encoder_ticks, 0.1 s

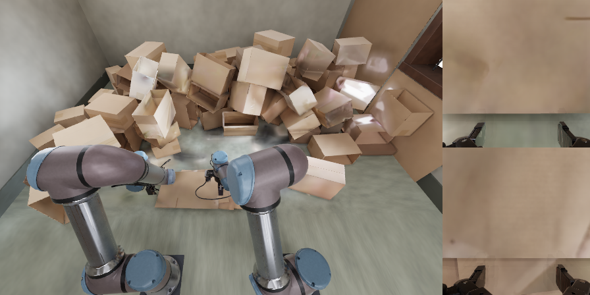R joints 110 -58 116 -148 -90 113, 456 28 40, 0 0 -100, 100 -4 0, 87. L joints 93 -63 126 -153 -90 -84, 467 436 39, 0 0 -100, -100 5 0, 88. Camera -100 6 1046, 66 2 -75, -1 -100 -3
3298,1386,3366,366,1028,3335,87,3105,1334,3476,311,1021,1095,88

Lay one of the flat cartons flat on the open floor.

3297,1404,3367,347,1029,3334,87,3103,1361,3471,290,1021,1093,88
